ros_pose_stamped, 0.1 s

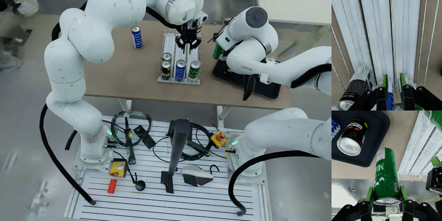R 439 -216 217, 56 3 -83, -8 100 -1, 53. L 450 -46 114, -7 -1 -100, -1 -100 1, 29. Camera -305 16 907, 43 3 -90, 8 -100 1
right_pose: {position: {x: 0.4388, y: -0.2161, z: 0.2169}, orientation: {x: -0.038, y: 0.955, z: 0.005, w: 0.294}}
right_gripper: {position: 0.0533}
left_pose: {position: {x: 0.4497, y: -0.0462, z: 0.1142}, orientation: {x: 0.999, y: -0.005, z: -0.035, w: 0.007}}
left_gripper: {position: 0.0294}

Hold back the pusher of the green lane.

right_pose: {position: {x: 0.4104, y: -0.2215, z: 0.2163}, orientation: {x: -0.048, y: 0.955, z: 0.014, w: 0.292}}
right_gripper: {position: 0.0127}
left_pose: {position: {x: 0.4511, y: -0.0765, z: 0.1110}, orientation: {x: 0.999, y: -0.004, z: -0.035, w: 0.003}}
left_gripper: {position: 0.0297}
